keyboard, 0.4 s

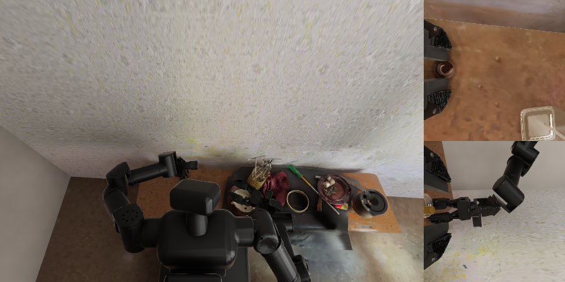R 104 1191 403, -91 -6 41, 41 3 91, 45. L -166 1385 537, 21 98 0, 0 0 -100, 25. Camera 1398, 0 86 51, 100 0 0

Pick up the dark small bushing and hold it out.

R> a2 r1 k1 j1 L> a1 r12 s3 l1 x24
